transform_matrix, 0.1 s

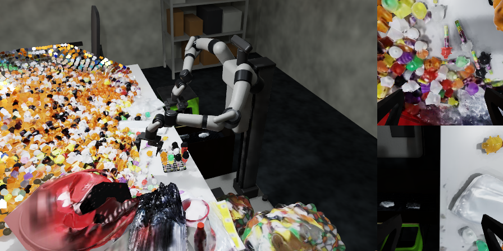R 310 -184 143, 2 0 -100, 100 -1 2, 89. L 592 190 188, 23 4 -97, -85 49 -18, 88. Camera 868 1480 1242, -30 -77 -56, -93 36 0
right matrix: 0.010 1.000 0.023 0.310 1.000 -0.010 0.003 -0.184 0.003 0.023 -1.000 0.143; gripper: 0.089
left matrix: -0.467 -0.854 0.227 0.592 -0.873 0.487 0.035 0.190 -0.140 -0.181 -0.973 0.188; gripper: 0.088

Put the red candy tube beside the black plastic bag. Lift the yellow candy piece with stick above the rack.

right matrix: -0.103 0.994 0.033 0.321 0.995 0.103 -0.003 -0.177 -0.007 0.033 -0.999 0.135; gripper: 0.046
left matrix: -0.468 -0.854 0.226 0.593 -0.873 0.487 0.035 0.191 -0.140 -0.181 -0.974 0.183; gripper: 0.045
